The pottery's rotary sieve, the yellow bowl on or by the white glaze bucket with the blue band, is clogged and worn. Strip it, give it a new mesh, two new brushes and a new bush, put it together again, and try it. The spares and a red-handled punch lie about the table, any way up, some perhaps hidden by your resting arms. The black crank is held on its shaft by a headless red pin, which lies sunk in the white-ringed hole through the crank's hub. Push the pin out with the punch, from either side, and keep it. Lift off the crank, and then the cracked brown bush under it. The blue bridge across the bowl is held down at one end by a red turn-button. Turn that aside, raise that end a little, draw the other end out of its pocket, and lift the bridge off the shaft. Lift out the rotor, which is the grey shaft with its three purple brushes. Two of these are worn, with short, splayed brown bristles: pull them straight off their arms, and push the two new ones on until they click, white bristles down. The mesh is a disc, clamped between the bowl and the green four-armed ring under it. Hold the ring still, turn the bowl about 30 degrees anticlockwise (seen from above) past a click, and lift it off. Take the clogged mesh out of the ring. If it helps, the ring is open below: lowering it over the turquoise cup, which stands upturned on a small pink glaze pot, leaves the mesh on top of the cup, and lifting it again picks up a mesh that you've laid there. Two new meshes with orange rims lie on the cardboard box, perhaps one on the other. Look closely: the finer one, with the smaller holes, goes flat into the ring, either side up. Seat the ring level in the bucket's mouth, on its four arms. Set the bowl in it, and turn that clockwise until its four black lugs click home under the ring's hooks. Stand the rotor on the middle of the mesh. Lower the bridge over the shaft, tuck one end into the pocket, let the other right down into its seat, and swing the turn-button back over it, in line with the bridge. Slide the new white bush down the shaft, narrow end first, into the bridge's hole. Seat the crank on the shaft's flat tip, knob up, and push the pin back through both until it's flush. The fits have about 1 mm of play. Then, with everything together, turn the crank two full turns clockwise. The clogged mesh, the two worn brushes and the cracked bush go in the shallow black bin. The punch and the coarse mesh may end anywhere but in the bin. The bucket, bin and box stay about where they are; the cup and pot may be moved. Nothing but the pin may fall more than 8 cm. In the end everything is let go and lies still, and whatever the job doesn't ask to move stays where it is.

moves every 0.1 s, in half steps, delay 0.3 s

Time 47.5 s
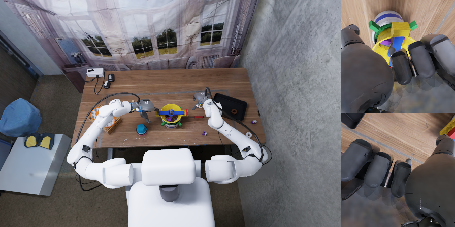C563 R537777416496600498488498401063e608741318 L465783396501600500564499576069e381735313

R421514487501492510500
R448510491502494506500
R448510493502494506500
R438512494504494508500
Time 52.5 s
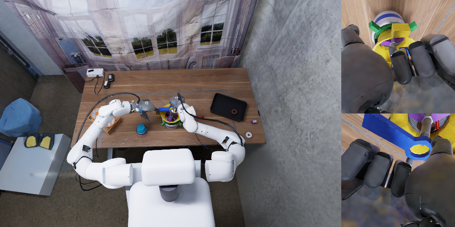C563 R500779409500600500501500400048e587749338 L465783396501600500564499576069e381735313

R500494502
hold
hold
hold
hold
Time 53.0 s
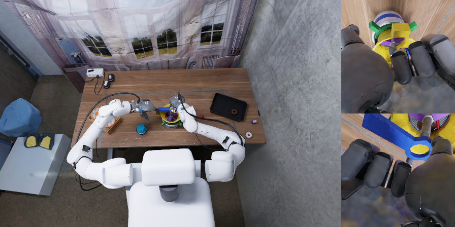C563 R500778410499600501501501400048e587749338 L465783396501600500564499576069e381735313

R525500516500506502490 L518486507502508502468
R550500533500510504490 L535474514506518504468
R566502542502514506490 L549462521508524502487
R568504542500514506490 L549466523510526505500
R568506540500514506490e539476486 L549474525510526505500
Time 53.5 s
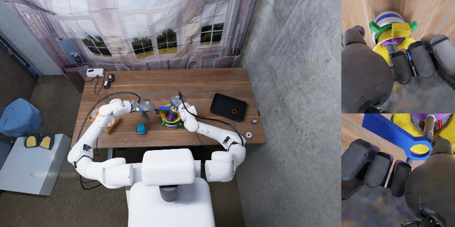C563 R502777411498600501500501400048e589748337 L467782396499600500567500574045e383735316

R568504542500514504490e537476488 L551478523508524502500
R568510542502514504490 L551484523508524502500
R564518542502512504490 L549492523508526504500
R564530536498512504490 L549494521508524504500
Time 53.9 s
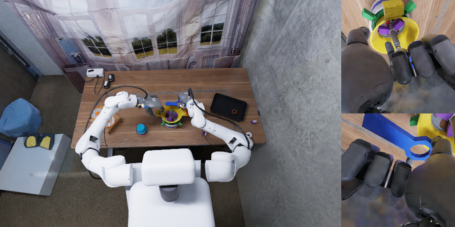C563 R514778419494600501491501400048e596745333 L475777400497600506579499561037e389735328

R556544531498512504490 L549498521508524504500
R548556527500510504490 L551504521508526504500
R543568519498508504490 L551506521508524504500
R537574514498508502490 L551510519508524502500
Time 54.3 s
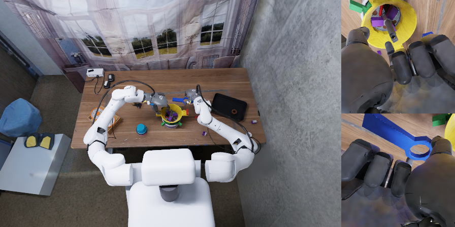C563 R526780428491600503484502401048e600744330 L484776403495599512588498547037e398734339

R531578512498508502490 L551514519508526502500
R522582507496506502490 L551516517506524504500
R522582505496504502490 L535504510504514502500e532468532
R522582507498504502490 L518494503e501472516
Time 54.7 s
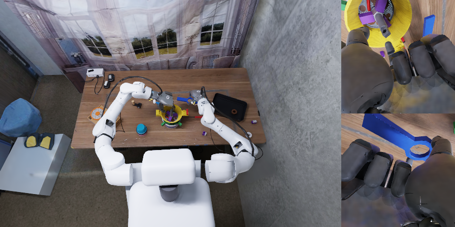C563 R533791433489599505479502402048e600747325 L492779407495598519595499531037e409731349

R524582505498504502490 L496500504
R524582505496506502490 L496502502
R522576505496506502490
R518566505 Le490480505
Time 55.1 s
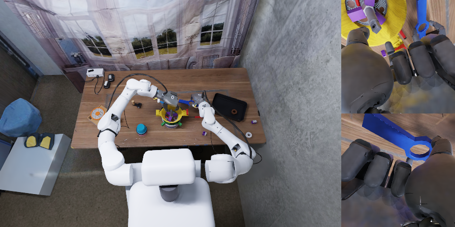C563 R537805435487599505476502403048e598751322 L498781409495598521597499523037e415726354

R512554501 Le488476505
R508544498 L496500502
R504540496
R502536494
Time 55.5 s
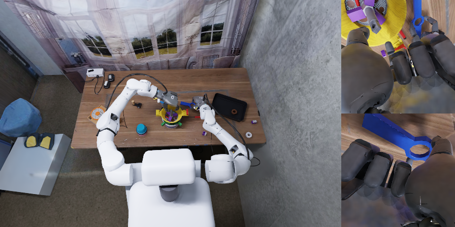C563 R540817437486599505474501403048e596753321 L498781409496598521597499523037e414725354

R502532494498502500490
R500528494 Le488478503
R500524494 Le488476505
R500524494 L494502500
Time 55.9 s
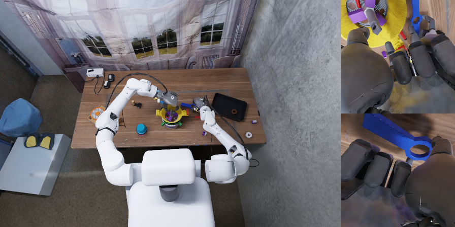C563 R542823438487599505473501404048e594755321 L498781409495598522597500523037e413723355

R500522496
R498524494
R500516494498500502518
R498510494498500502518 Le496486504
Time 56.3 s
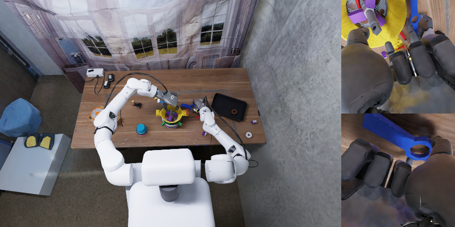C563 R542826438487599505473501404048e593755320 L497781409495597522597500523037e412721355

R502508496500502500516 Le496486504
R502508496
R500508494
R500508494
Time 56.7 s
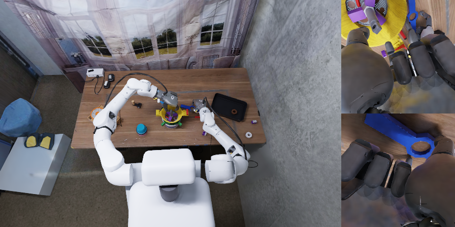C563 R541828438486599505473501404058e593756320 L498781409495598521597500523037e411720355

R500506496
R500504498
hold
hold
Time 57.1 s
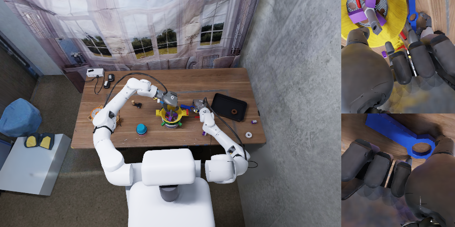C563 R542828438486599505473501404059e592756320 L497781409495598522597500523037e411719355

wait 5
R500482500 L500520504498502498500
R502464500 L500542506
R502450502 L498550504
R504448504 L502546500496502498500
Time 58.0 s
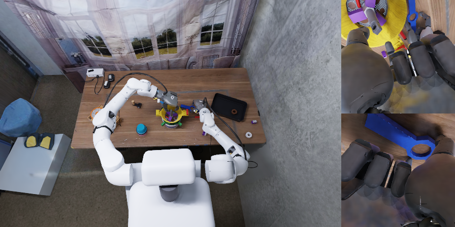C563 R542829437486599504472500404059e593756320 L498781409495598522597500523037e411720355

R502468502 L502540500e512496507
R502484502 L502534500e508492506
R500494500 L494524502500500504462
R500496500 L494510502500498502462
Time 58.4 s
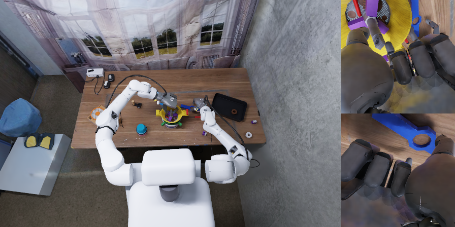C563 R542821437486599504472500404059e595754320 L497790411497598521598498522037e414721356

L500502502500500500487
L500502500500500500487
L500502500500500500487
hold
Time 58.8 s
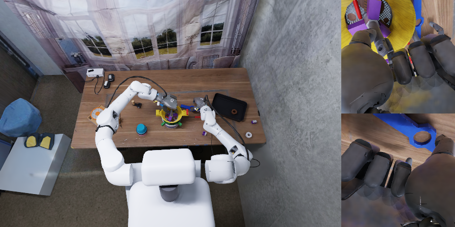C563 R542820437486599504472500404059e595754320 L497793411497598520598499522016e415721356

hold
hold
hold
hold
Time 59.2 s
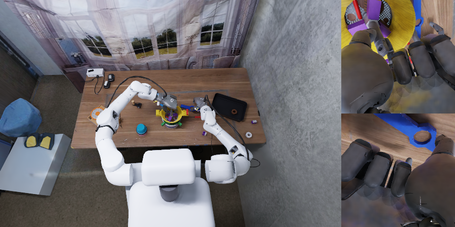C563 R542820437486599504472500404059e595754320 L497793411497598520598498522016e414720356

hold
L500488500
L500474500
L500452500
L500436504
L500434506e485456509
L500444506e487456509
L496456506
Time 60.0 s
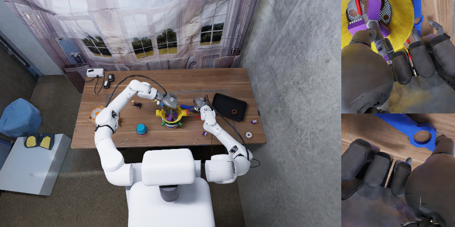C563 R542820437486599504472500404059e595754320 L497789410497598519597499522016e413719357

L496474504
L500478504
L500478502
L500474502
